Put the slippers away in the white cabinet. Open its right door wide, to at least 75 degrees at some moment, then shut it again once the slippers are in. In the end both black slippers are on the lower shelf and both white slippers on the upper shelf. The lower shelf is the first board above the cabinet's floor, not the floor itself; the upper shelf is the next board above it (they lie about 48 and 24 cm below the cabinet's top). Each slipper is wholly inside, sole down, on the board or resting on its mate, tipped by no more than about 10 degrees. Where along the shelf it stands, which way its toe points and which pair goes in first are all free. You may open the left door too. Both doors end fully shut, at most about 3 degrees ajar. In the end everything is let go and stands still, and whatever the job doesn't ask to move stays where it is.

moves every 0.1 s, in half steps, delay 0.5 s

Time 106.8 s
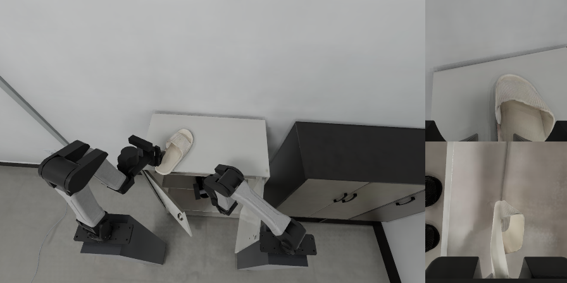C558 R513763373482535592492406535010 L446711373543532584590496456047

R504530460490502500506 L524536537
R508532458490502500500 L522526531
R512530453492504500500 L517516521
R516526451492504498500 L515512515
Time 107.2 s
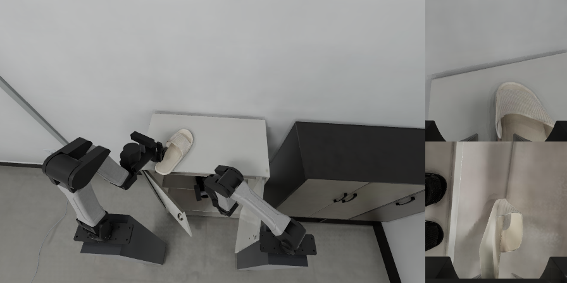C558 R515765372482537591490407536038 L449710379543529585590496456047

R519512439494504500500 L512512509
R522502427 L512510507
R521496433 L512510507
R515492447500506502500 L512510507
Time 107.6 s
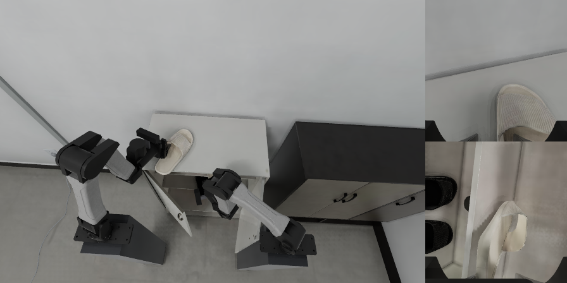C558 R514769367481541589490409540047 L451714384543531585590496456047

R511492473500508504500 L508508506498500500483
R507492488500508504500 L506506504498500500483
R502494496500506506500 L504502502500500500493
R498494498500504504500 L502504498498500500506
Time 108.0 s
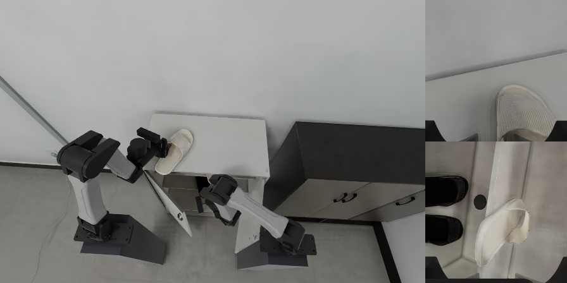C558 R517770357481544588488410542047 L451714385543531585590496456047

R496494498 L502504496
R496494498 L502502498
R494494500
R494492500
